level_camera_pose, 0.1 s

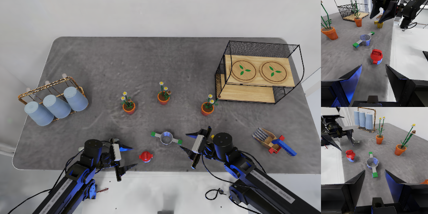R 98 786 196, -74 52 42, 47 -4 88, 52. L -125 829 142, 81 54 22, 28 -3 -96, 66. Camera 887, -1 91 41, 100 1 0
R524696299426552542547496588052 L469707286581554522528497404066

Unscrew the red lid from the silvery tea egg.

R521696295421554529533497595052 L472711286582555515518500402064
